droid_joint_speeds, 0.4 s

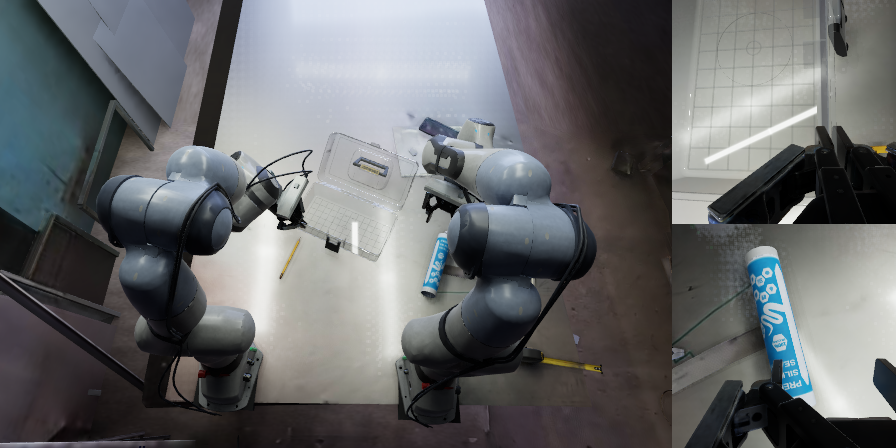R joints -2 4 -5 -132 5 112 24, 395 -319 151, -42 12 -90, 53 84 -13, 72. L joints 2 9 -15 -145 -52 143 -36, 413 112 79, -9 -51 -86, -93 34 -11, 9. Camera -169 -17 1214, 46 1 -89, 5 -100 1

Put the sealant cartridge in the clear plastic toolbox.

[-0.03, -0.05, -0.03, -0.25, -0.01, 0.31, -0.24, 0.19, 0.00, 0.00, 0.00, 0.00, 0.01, 0.00, 0.00, 1.00]
